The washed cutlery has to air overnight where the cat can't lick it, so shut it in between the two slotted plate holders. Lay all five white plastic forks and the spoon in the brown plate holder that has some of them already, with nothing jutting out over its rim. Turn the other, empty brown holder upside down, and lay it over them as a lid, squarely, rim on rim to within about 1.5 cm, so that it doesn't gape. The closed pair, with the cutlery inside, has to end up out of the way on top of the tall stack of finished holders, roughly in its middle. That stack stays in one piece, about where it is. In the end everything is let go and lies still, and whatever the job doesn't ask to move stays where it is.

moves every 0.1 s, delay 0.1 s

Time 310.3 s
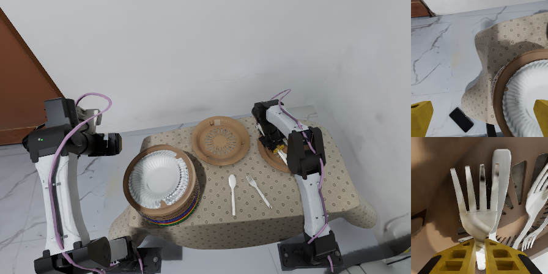C556 R578735389540590485586469541008 L420661352496587550600501505094

hold
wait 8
R500498500500500500515
R500498500500500500515
R500498500500500500512
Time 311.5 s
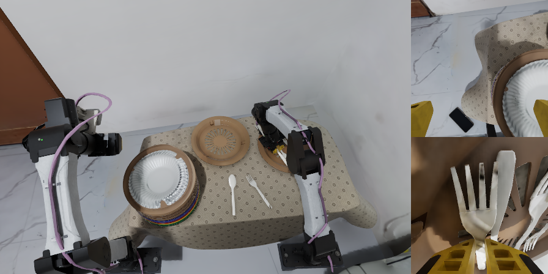C556 R578736389540590484586469541015 L420661352496587550600501505094

hold
hold
hold
R496481500
R492464501
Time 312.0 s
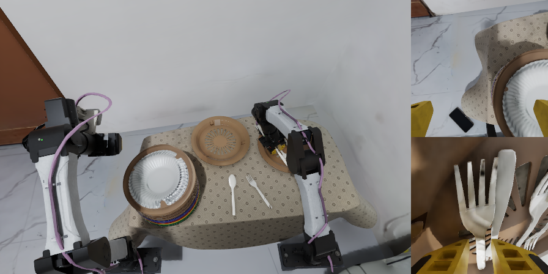C556 R578736389540590484586469541021 L420661352496587550600501505094

R484463490502499504500
R477472475503498508500
R476484466501497508500
R474488469505497511506
